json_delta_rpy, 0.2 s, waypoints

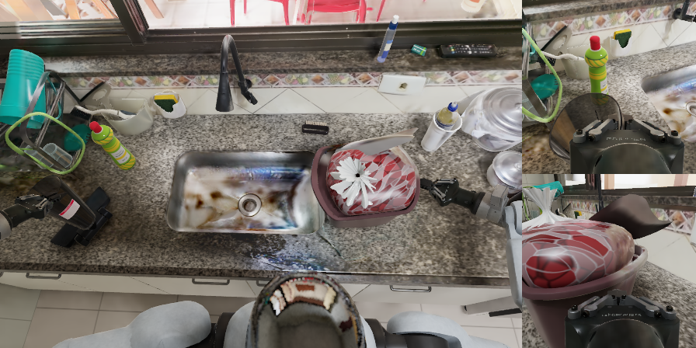R 476 -369 136, 55 77 -33, 81 -58 0, 0. L 366 678 255, 71 -26 -65, -35 -94 0, 8. Camera 2 19 1116, 45 8 -89, 4 -100 -7

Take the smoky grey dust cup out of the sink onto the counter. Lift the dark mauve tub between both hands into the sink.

{"right": {"position": {"x": -1.5, "y": 4.7, "z": 2.8}, "rotation": {"roll": 0.5, "pitch": -0.3, "yaw": 0.6}}, "left": {"position": {"x": -0.1, "y": -0.6, "z": -0.3}, "rotation": {"roll": -0.5, "pitch": 0.1, "yaw": 0.4}, "grip": 0.43}}
